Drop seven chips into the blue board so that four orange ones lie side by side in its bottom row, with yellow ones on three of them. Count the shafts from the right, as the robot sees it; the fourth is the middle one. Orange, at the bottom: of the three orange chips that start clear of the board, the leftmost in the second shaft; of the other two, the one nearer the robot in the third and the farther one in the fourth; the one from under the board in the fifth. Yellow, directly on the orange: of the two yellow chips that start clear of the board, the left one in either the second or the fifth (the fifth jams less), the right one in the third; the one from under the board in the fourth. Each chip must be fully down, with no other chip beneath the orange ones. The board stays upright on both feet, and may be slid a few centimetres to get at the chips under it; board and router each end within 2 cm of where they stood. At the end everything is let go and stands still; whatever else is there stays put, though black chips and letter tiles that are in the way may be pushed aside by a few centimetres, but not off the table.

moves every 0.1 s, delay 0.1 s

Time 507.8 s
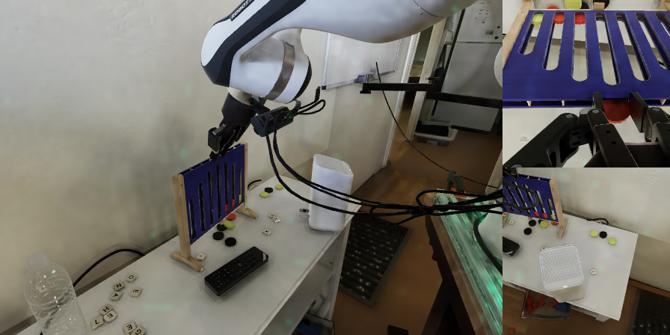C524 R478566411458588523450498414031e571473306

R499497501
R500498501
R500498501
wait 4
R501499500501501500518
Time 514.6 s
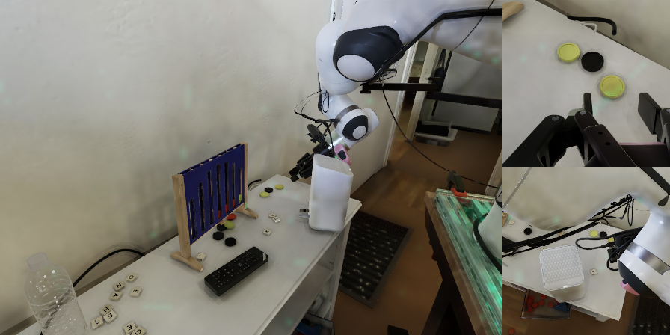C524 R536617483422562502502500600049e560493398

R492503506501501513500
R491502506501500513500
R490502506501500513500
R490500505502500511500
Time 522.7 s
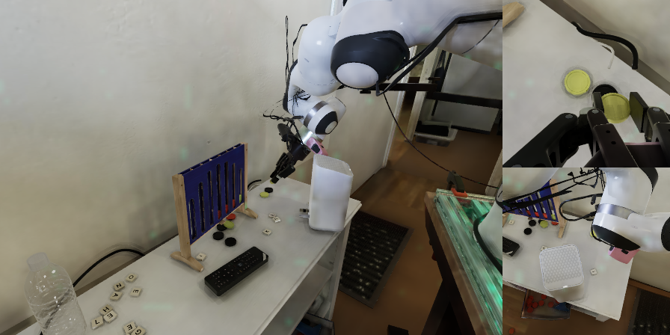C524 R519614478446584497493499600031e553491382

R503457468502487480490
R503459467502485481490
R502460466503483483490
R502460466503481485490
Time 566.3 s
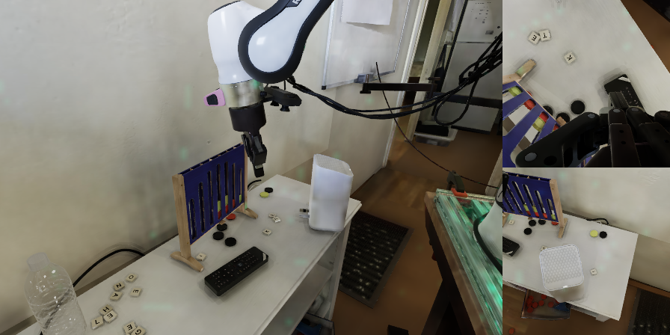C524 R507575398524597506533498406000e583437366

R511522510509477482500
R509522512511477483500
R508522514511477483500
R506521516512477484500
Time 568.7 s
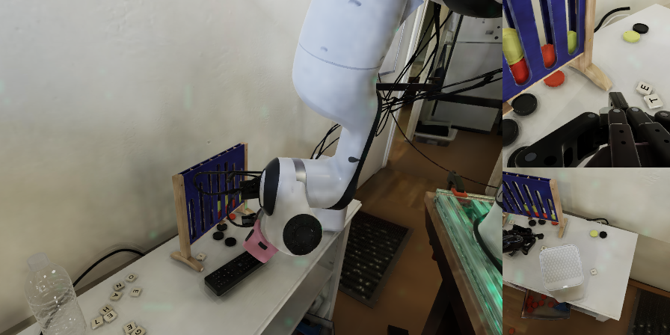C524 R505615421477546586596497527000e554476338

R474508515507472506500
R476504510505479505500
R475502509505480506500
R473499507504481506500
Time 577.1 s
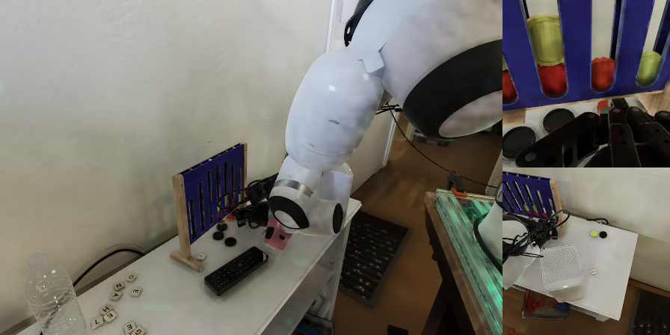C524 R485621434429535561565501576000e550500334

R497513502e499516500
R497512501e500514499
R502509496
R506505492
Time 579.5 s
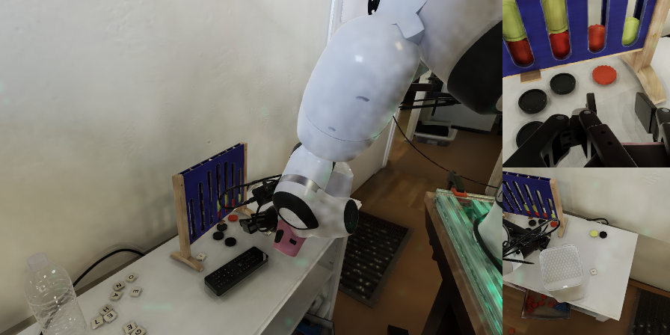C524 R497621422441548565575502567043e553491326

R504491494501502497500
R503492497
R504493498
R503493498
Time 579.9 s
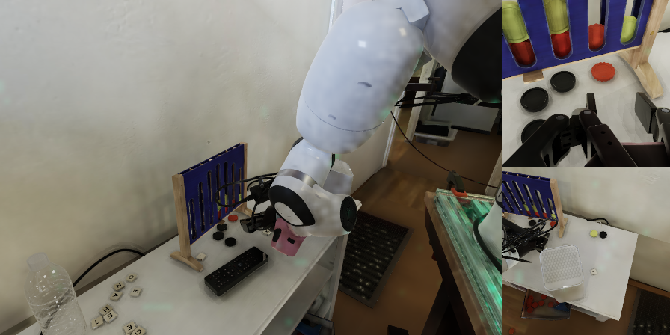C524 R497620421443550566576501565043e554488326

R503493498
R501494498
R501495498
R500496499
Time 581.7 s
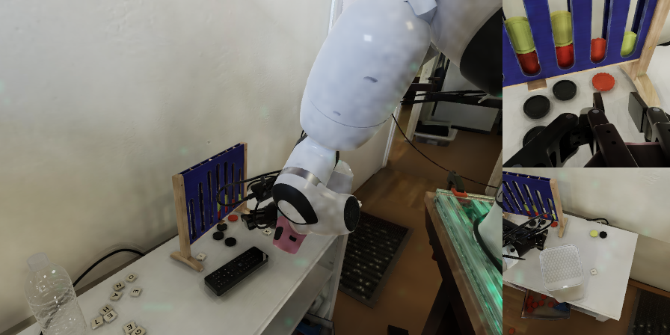C524 R496616424437543565572499570017e554489325

R492516513504486506479
R491518512504486506488
R490519510502489504500
R489520508499493502500
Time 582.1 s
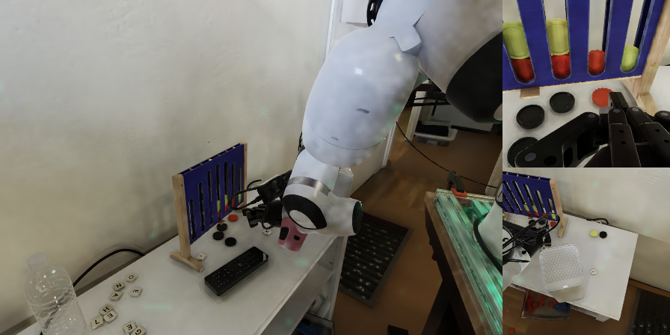C524 R494617428429535561565497576001e553494326

R488519504497495501500
R487517503497497501500
R487515504497497501500
R489515504497498500500
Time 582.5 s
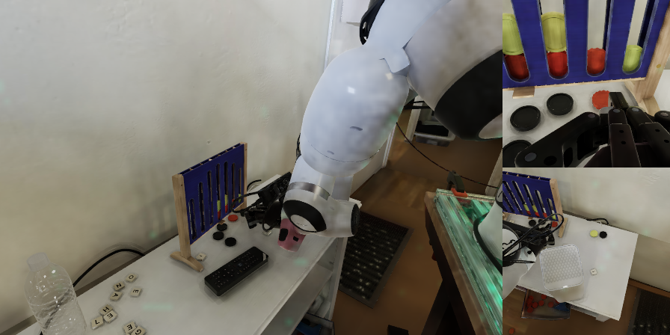C524 R492618429428534560563498578001e552498327

R490515505497498500500e498518503
R490514506497498499500e498518503
R492514505497498499500
R493514505497498499500
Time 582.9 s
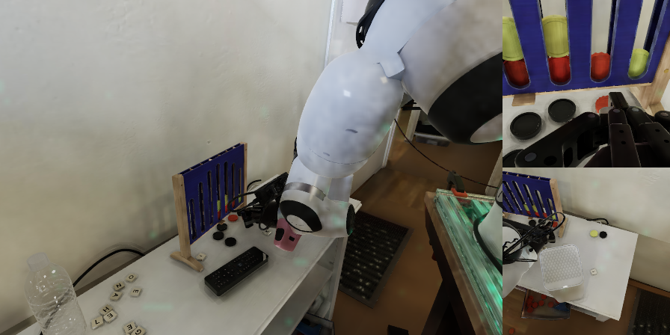C524 R489619430427533559563498578001e552499328

R494514504497498499500
R495513503497498498500
R496513503497498498500
R497512502497499498500
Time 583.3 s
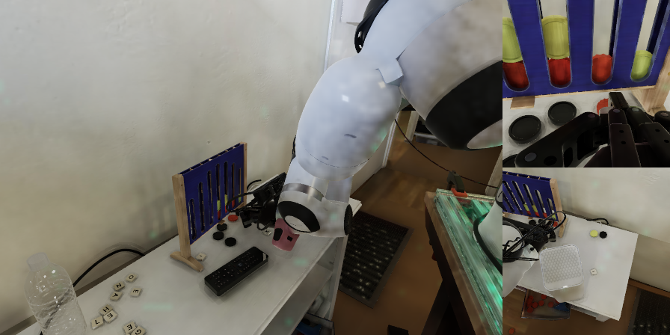C524 R488619431426533559562498578001e552500328

R498512502497499498500
R498512502496499499500
R498511502497499499500
R499508502
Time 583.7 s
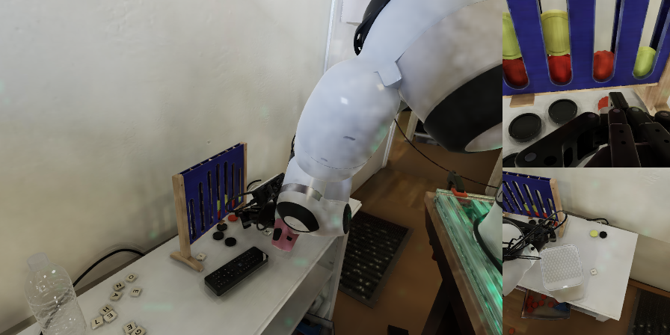C524 R488621431426535558562500579001e551502328

R499505501
hold
hold
hold
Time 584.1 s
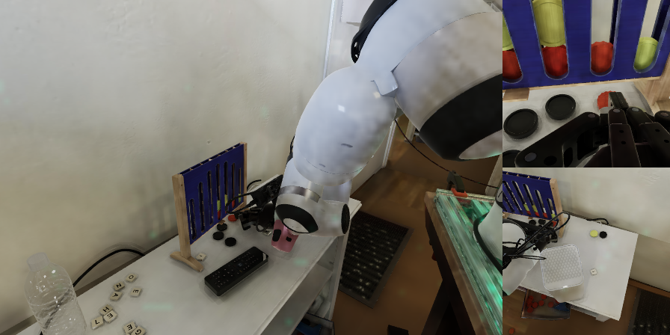C524 R488623431426536557561500579001e551503328

R501498500
R501498500
R501498499
R501498499
R501498499
R501498499
R501498499
R498499502
R494499504
R492499506
R489500508
R490502508
R491503508
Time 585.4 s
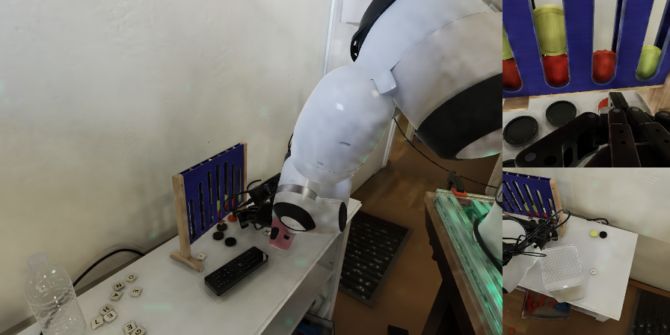C524 R486622433426536557561500579001e551503329

R494509506
R495514504
R496514502
R497513501
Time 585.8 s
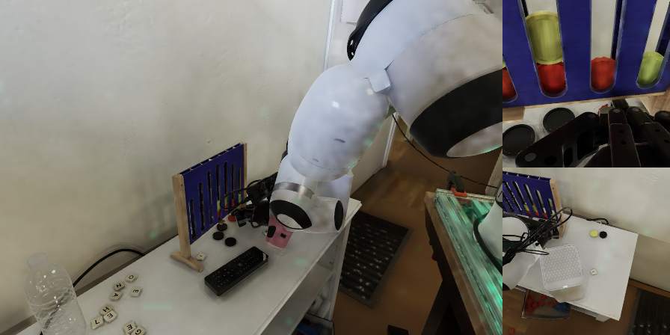C524 R485622434427536557562500579001e550504331

R502511497
R507508494
R510506491
R513504489
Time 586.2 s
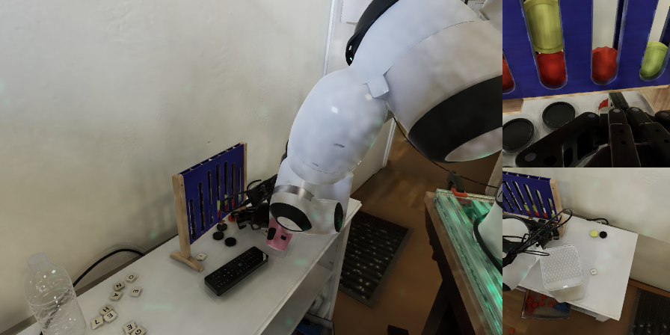C524 R485624434427537557561500579001e550505330

R517504485
R520504483
R522504480
R523504479
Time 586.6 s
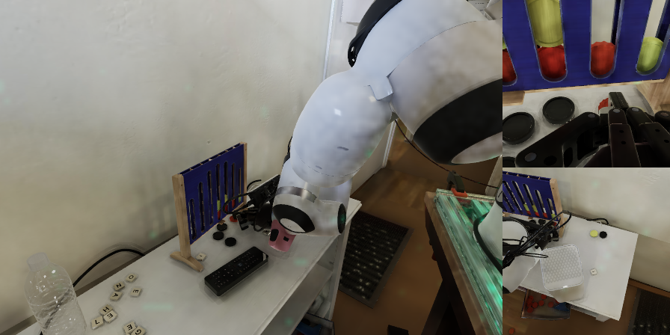C524 R487624432426536557561499579001e551505329

R524504479
R524504479
R520501482
R516499485
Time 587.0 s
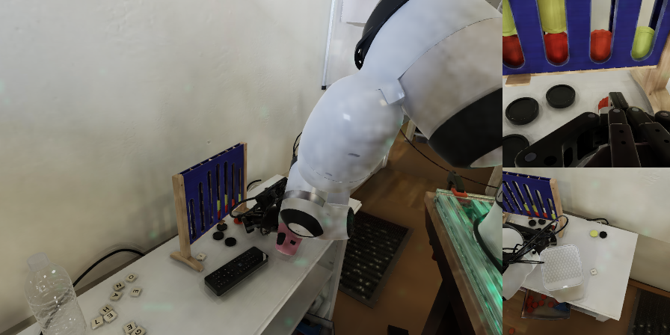C524 R491624429426536557561499579001e552504326

R512492488
R509486490
R510485488497505499540
R510485486496508497540
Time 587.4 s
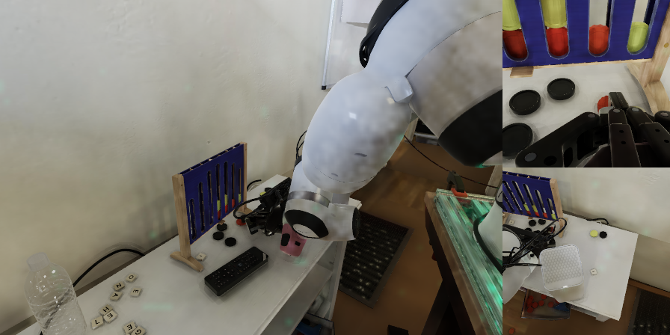C524 R494623427428538558562499578008e553501324

R508486487496507498539e505474492
R507485488497508497531
R508486490497509497522
R508487491498509497514
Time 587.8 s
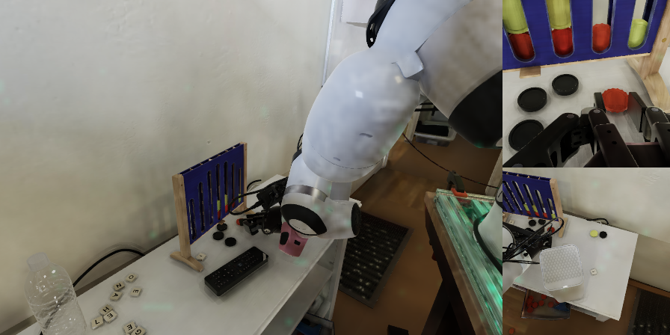C524 R495622424433544560567501574037e554497323

R508486491498509496505
R508487491498510496500
R507487491498510496500
R504488493499507497500
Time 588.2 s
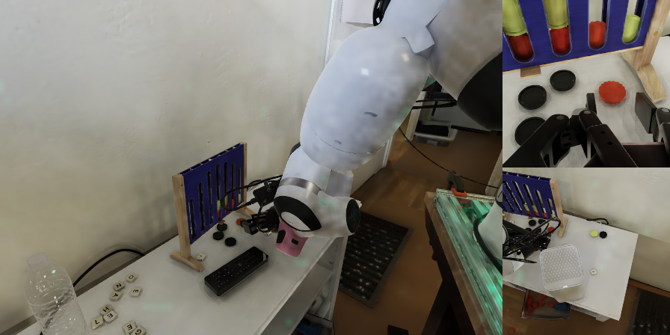C524 R498621422441549564574501568043e554493323

R502490495500504498500
R501491498
R502493499
R502493500
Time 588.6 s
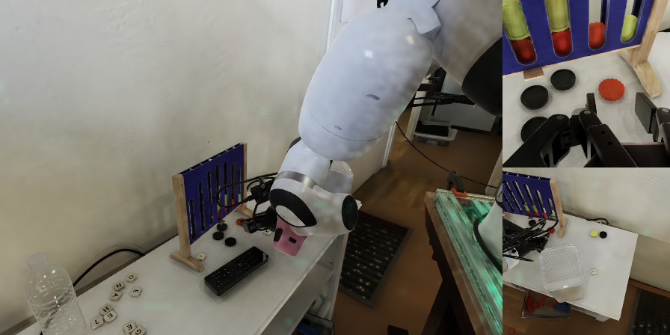C524 R498620421443550565576500566043e555490323

R501494499
R501495499
R501496499
R502497499
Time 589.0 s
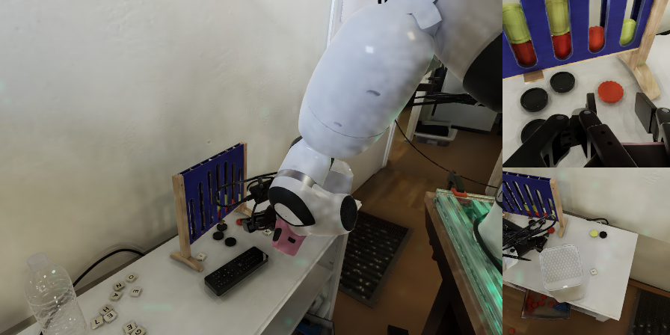C524 R498619421444550566576499565043e555490323

R502498499
hold
hold
hold
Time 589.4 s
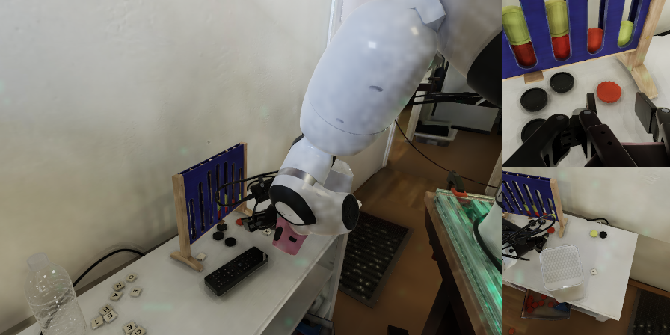C524 R498618421444550566576499565043e555489323

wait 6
R494507507
R490511512
R487515516
R487518518
R490518516
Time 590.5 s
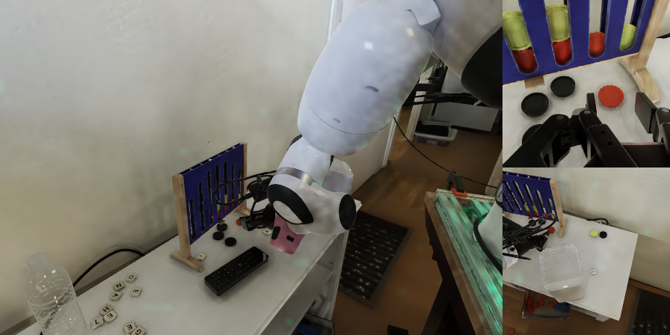C524 R496619424444549567577500564043e554490324

R491520513
R492520510
R492520508
R492520508
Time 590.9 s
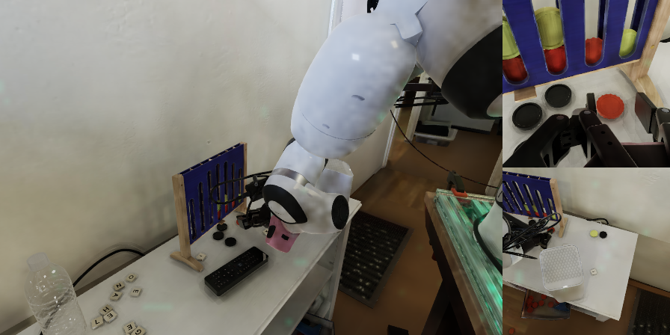C524 R494620426444548567577500564043e553493326

R493520508
R494520507
R495520506
R496519504
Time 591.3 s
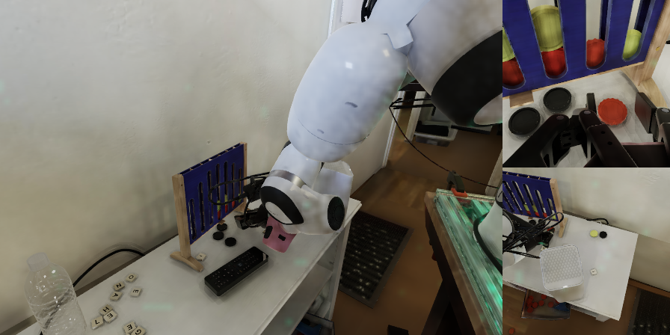C524 R493621428443548567577500564043e552494328

R497517503
R498516502
R499515501
R499515501
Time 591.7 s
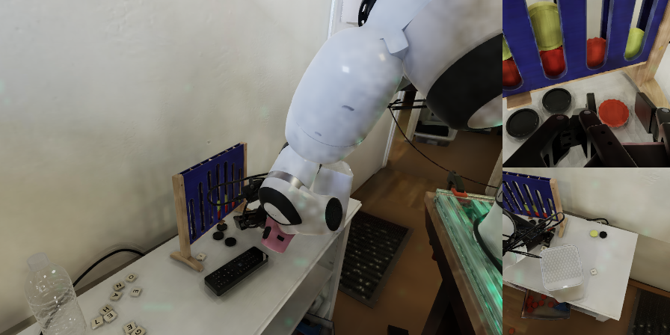C524 R492622428443548567576500564043e552496329

R499515501
R499513502
R499509502
R499505501
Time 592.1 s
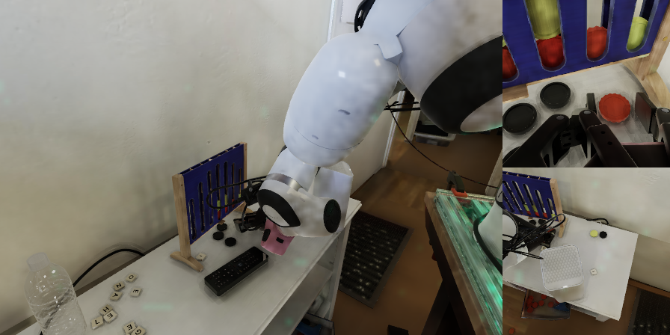C524 R492625429444549567576499564043e551497330

hold
hold
R501500498
R501500498
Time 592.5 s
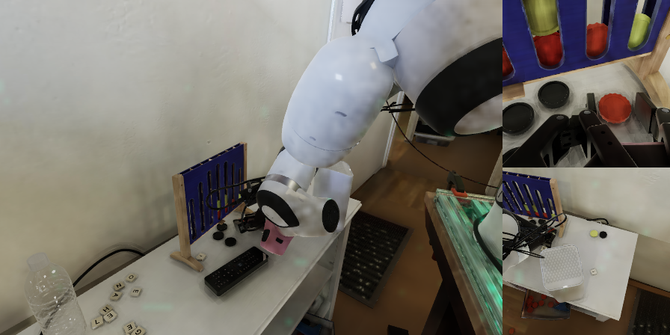C524 R492626429444549566576499565043e551498330

R501500498
R501500498
R501500498
R501500498
R501500498
R501500498
R501500498500500501460
R501501498500500501460
R501501498500500501461
R500499497499500501469
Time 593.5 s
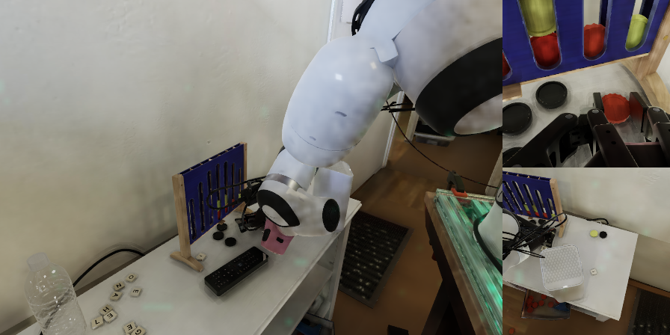C524 R492626430444549567576499565031e551497330

R499499497499500501470
R499499497499500501470
R500499497
R500499497
R500499497
R500499497
R500499497
R500499497
R500499497
R500499497
R500499497
R504495491
R508491486
R514485480
R518480476
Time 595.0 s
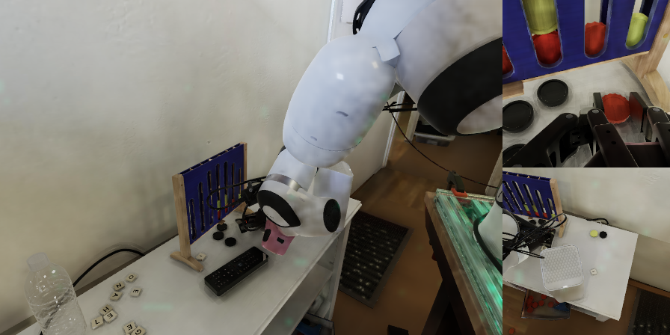C524 R493625427444550566576499565031e552496329

R519474478500503501490
R517469482501506501490
R516465487501514501490
R515462492501521501490
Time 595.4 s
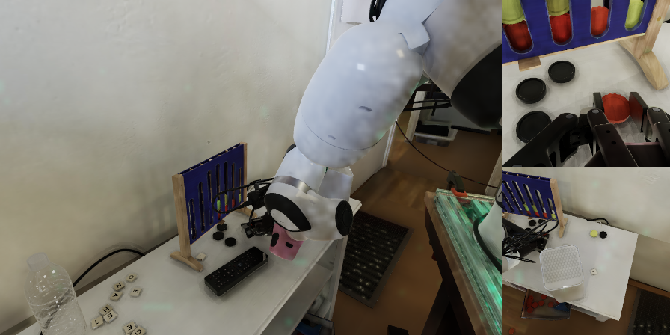C524 R498623420447552567579500562031e554492323

R514460493500525500490e514470484
R513461493500527499490e514470485
R514462495499527499490
R515462496498528499490
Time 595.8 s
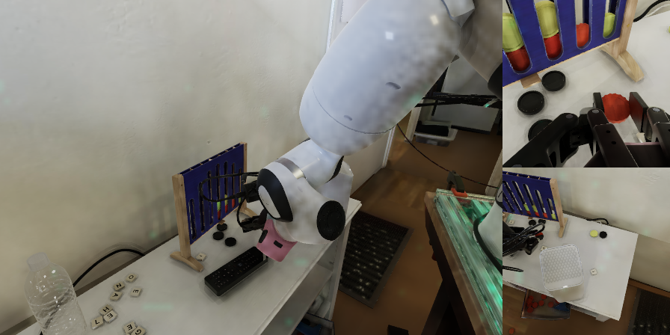C524 R501615416469554579593501536031e558485319

R518462497498528498490
R520462497497529498490
R523462498496529497490
R525463497495530497490
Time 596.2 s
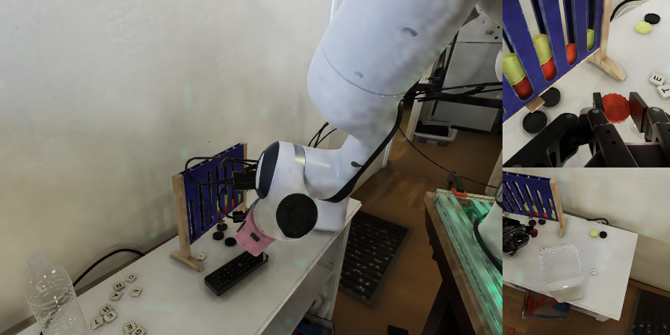C524 R502608413487555582599502514031e560476321

R525463498493531496490
R525464497493531497490
R523465496492531497490
R521466495492530498490
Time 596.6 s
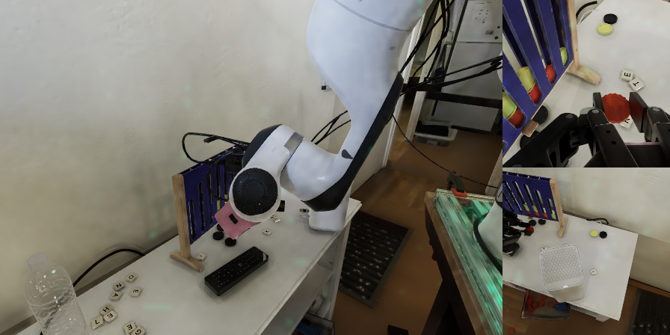C524 R506600411510560579599503486031e561465331

R520468494491530498490
R519469494491530499490
R518470493491529499490
R518470492491529500490
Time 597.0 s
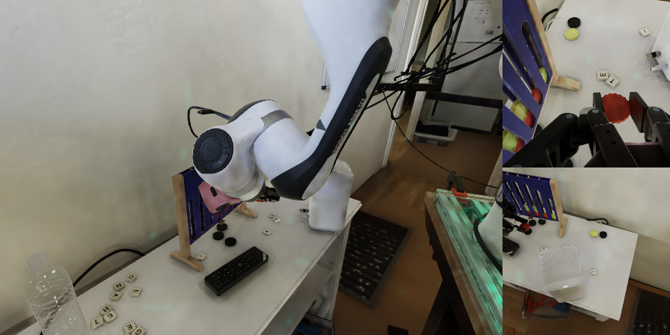C524 R508591409529566569591503459031e563458338

R517471491490529500490
R516472490490529501490
R514472490489529502490
R512472489489528503490
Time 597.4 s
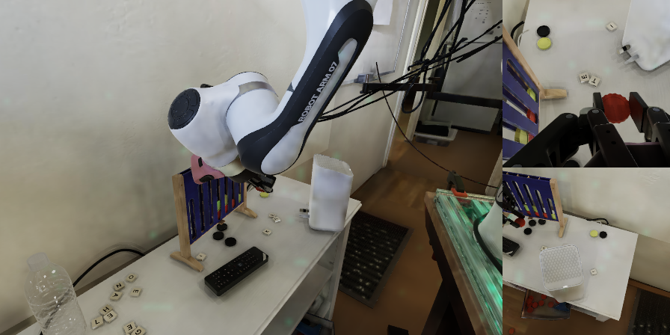C524 R509583407543573553574504433031e565453344

R511472489489528504490
R510472488489528505490
R508472487490528507490
R506472486490528508490
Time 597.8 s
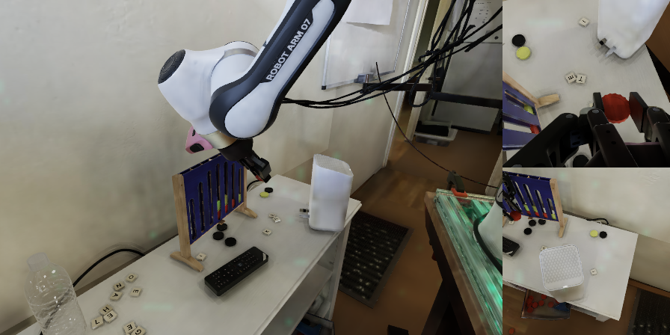C524 R508576407548580537558503418031e568450349

R504472485490528509490
R503473485490528509490
R501473486491527510490
R499474486492527511490
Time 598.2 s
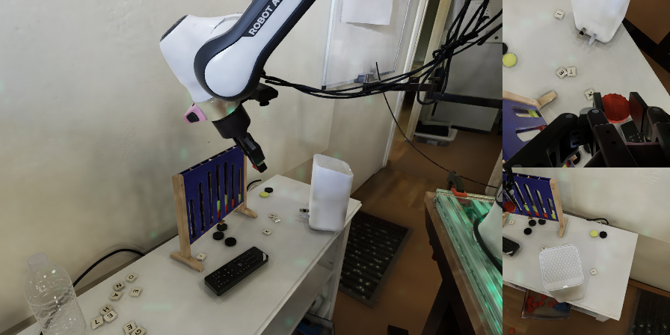C524 R506569405544588520535503406031e571446354

R496476487493526512490
R494478487493526513490
R490481489494525515490
R488484490495524516490
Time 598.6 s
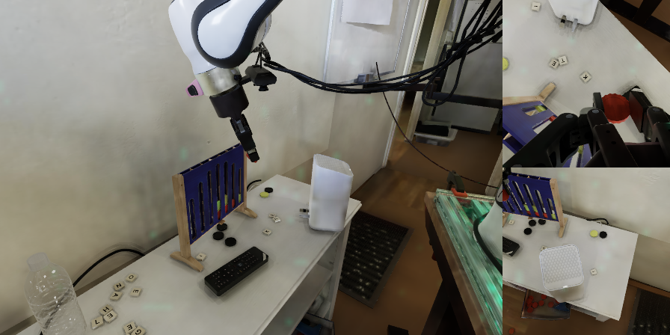C524 R499561404532595506509503400031e576441357

R487489491496523517490
R487492491496523518490
R487496491497522519490
R487498491498521519490
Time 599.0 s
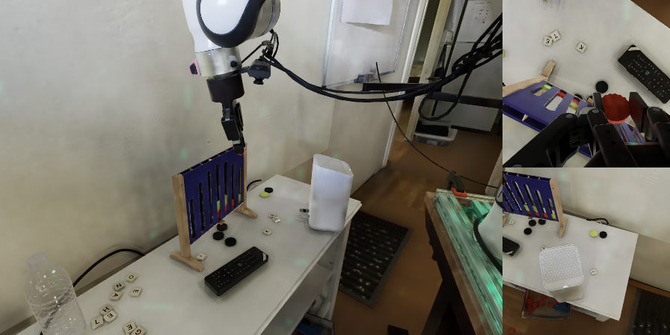C524 R490558404512599502487503401031e580438358

R488500492499520519490
R488502491500519520490
R488504490502518520490
R489505491503517520490
